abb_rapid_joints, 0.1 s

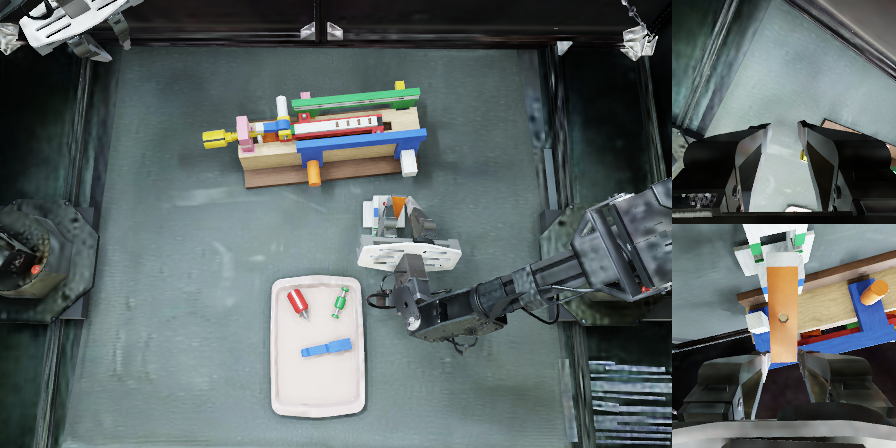R joints 19 17 32 -63 78 -25, 81 -126 108, 89 10 -45, 0 97 23, 24. L joints 58 -9 14 1 79 -63, 274 296 228, 9 -5 -99, 50 -86 9, 22. Camera -180 -17 993, 25 -1 -97, 1 -100 1
T_ROB_R: MoveAbsJ [19.2,17.3,31.9,-62.9,77.6,-24.7], vmax, fine, tool0;
T_ROB_R: g_MoveTo 23.5;
T_ROB_L: MoveAbsJ [58.3,-9.3,14.0,0.5,79.1,-62.8], vmax, fine, tool0;
T_ROB_L: g_MoveTo 21.8;

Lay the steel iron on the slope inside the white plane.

T_ROB_R: MoveAbsJ [19.2,18.1,32.0,-63.0,77.3,-24.2], vmax, fine, tool0;
T_ROB_R: g_MoveTo 0.0;
T_ROB_L: g_MoveTo 21.7;
